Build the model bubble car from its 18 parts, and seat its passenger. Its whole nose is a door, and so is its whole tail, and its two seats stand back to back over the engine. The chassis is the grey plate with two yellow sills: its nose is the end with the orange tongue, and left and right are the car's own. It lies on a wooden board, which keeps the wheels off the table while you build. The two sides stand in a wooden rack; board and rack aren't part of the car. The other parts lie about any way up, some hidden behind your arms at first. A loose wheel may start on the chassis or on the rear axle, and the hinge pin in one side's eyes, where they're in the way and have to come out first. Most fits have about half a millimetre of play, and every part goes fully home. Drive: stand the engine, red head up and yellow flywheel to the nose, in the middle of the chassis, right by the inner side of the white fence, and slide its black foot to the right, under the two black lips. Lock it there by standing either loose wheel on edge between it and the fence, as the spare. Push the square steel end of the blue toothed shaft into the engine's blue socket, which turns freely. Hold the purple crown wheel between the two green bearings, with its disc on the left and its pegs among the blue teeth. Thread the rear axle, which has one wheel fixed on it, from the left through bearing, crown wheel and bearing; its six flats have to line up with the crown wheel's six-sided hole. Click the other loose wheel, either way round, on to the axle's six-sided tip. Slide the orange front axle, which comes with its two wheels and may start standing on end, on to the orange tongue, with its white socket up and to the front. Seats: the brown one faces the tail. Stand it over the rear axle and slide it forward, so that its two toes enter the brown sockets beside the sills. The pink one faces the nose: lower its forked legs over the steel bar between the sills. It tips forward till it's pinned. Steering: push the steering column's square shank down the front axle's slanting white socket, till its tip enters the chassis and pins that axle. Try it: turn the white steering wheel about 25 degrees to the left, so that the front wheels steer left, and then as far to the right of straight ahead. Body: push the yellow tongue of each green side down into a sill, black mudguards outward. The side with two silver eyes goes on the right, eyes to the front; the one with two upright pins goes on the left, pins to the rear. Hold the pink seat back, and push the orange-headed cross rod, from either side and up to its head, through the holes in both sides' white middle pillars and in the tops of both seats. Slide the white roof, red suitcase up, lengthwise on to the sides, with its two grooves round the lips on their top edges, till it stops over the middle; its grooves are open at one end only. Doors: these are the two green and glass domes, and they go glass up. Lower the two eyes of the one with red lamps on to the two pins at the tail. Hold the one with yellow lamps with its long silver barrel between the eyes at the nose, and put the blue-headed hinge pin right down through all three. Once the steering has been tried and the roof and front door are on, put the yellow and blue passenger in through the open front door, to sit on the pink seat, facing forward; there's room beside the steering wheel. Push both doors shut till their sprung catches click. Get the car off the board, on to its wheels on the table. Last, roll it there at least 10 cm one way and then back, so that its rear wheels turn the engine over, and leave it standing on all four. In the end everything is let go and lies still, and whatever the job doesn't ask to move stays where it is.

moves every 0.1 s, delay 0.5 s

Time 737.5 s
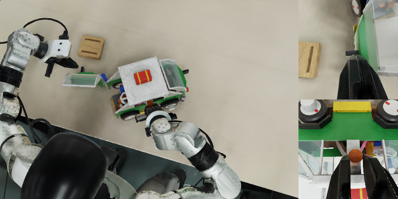C572 R496701311481575563404501470016e537671255 L439707342567573490489497401000e402674301

L498499505500493500500
L498498506500493500500
L498496506501495499500
L498494506502497499500
L499492507502498498500
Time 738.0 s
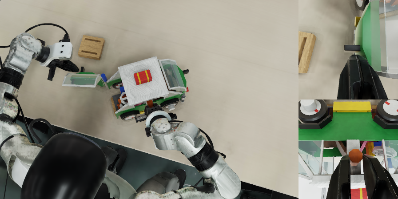C572 R496701311481575563404501470016e537671255 L439712342566574491497490401000e401673300

L499491507503498498500
L499491507503498498500
L499491507503498498500
L500492506502499499500
L500494504
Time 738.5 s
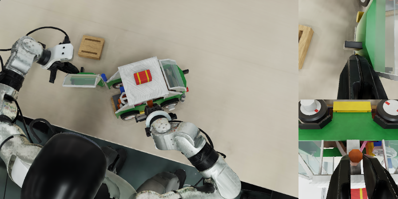C572 R496701311481575563404501470016e537671255 L439714341566575492502488401000e401674300

L499497502
hold
hold
hold
hold
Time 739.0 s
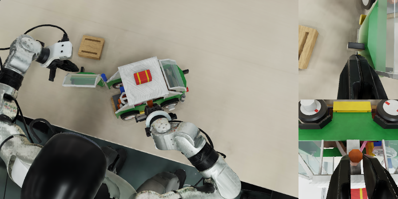C572 R496701311481575563404501470016e537671255 L439712343567574495504490401000e401674300

hold
L499500495500499500500
L497500490
L499498485
L501496484501500498500
L502496480
L503496476
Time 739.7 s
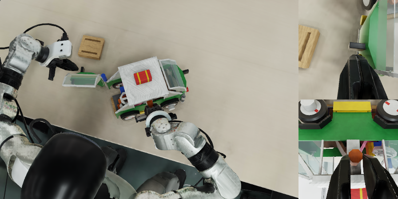C572 R496701311481575563404501470016e537671255 L438712343566575495504490401000e400673299

L506496473
L509495473500501497500
L513494474500501497500
L514495475
L516496475
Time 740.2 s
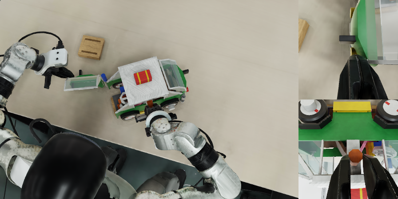C572 R496701311481575563404501470016e537671255 L435712336565576496507489401000e394671294

L518496476
L521496477501501497500
L521496478
L523497479
L524498481
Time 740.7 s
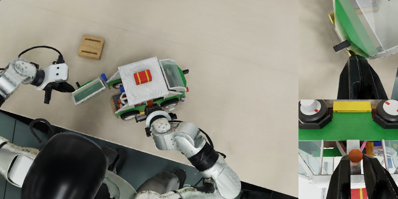C572 R496701311481575563404501470016e537671255 L437712324565576496506489401000e389664287

L523500483
L522501484
L519502487
L516504489497499502500
L513506491497499502500
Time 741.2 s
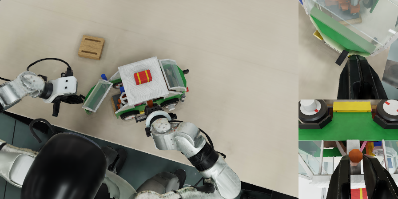C572 R496701311481575563404501470016e537671255 L446710315567575497505491401000e388658285

L512506491497499502500
L510506492497499502500
L508506494497500502500
L507505495497500501500
L506505495497500501500
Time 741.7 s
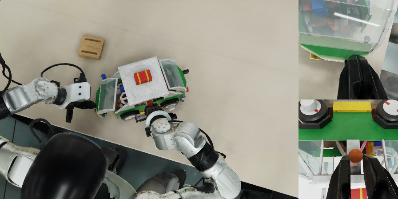C572 R496701311481575563404501470016e537671255 L456709311568573498505492400000e389664288

L503505496497499501500
L504505496
L506505496
L505505496
L504505497
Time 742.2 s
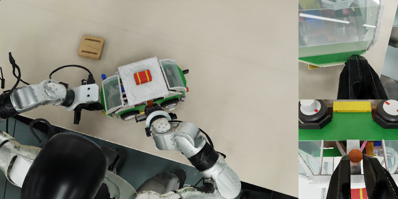C572 R496701311481575563404501470016e537671255 L461709310568574497505492400000e392669292

L504505497
L504505497
L502505498
L501504498
L501504498
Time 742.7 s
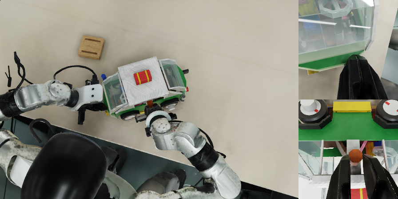C572 R496701311481575563404501470016e537671255 L463709310568574497505492400000e394671294

L501504498
L501504498
L501504498
L501504498
L501504498
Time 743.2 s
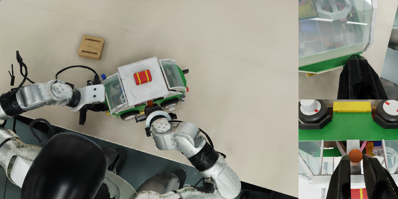C572 R496701311481575563405501470016e537671255 L464709309567574496505491401000e395671294

L501504498
L501504498
L501504498
L501504498
L501504498
L495501498
L489499497
L486497497
L493496497
L497494497
L496495497
L494496497
L495496497
L494496497
L494496497
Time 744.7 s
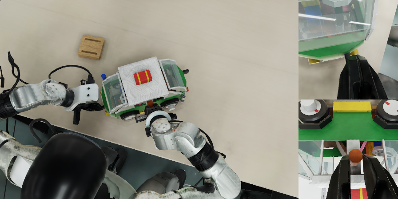C572 R496701311481575563404501470016e537671255 L460708309566575497507490401000e392667291

L498497498
L501498498
L502499498
L501500498
L500501498
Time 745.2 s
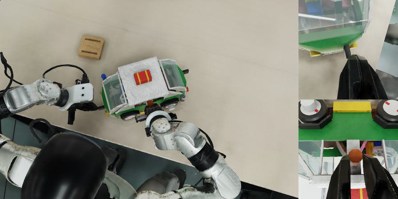C572 R496701311481575563404501470016e537671255 L456707309566575497507490401000e390664289

L501501498
hold
hold
hold
hold
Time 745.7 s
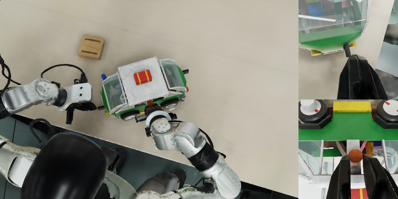C572 R496701311481575563404501470016e537671255 L456706309567574497506490401000e389662288

R500500500500500500514
R500500500500500500509
R500501500500500500505
hold
hold
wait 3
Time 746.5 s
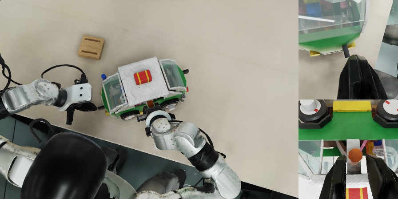C572 R496701312481575564404501471025e537670255 L456706309567574496506490401000e389662288

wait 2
R502492493
R503485487
R503478482
R502476481
R513482486 L507486504504499494514
R523488490 L514473508508498487507
R519494496 L513474508508499488500
R522499503501502500500 L519473511508499488522
R524505506500503501500 L525472515508497487525
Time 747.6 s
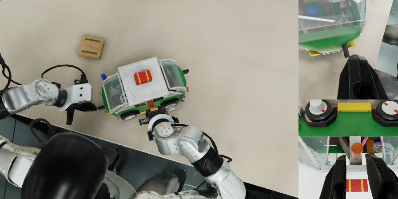C572 R498696308483575564404502472024e539667252 L456706308567574496506489401000e389662288

R530507507500505500500 L524474515507496488514
R531506507501505499500 L523480515504494489526
R531507506501505499500 L526481518504493488525
R528506505501504499500 L524484517503493489513
R531506504501504499500 L524488519503491488509
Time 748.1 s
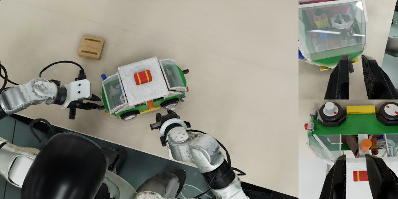C572 R506694304481576563404500471024e540663244 L462697311577563504507497400022e389661287

R535508503501505500500 L528488521503490485508
R528505502501504499500 L521490517502492488500
R531503501502504498500 L514494515502491489500
R535505499501504499500 L512498513502489487500
R533505499501505499500 L511498510502491488500
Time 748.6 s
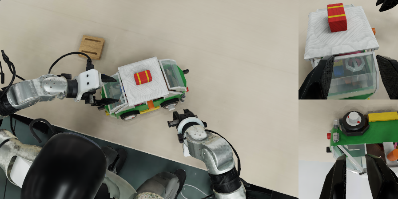C572 R517698306484576563403498477024e540666240 L474688318588546514514503401055e394670294

R534502498502504499500 L506495507503495493500
R536502494501504499500 L502494503503499497500
R542502492501505499500e499480489 L501496501
R540500489501505499500e498477489 L501497501
R539502484501505500500 L501497501
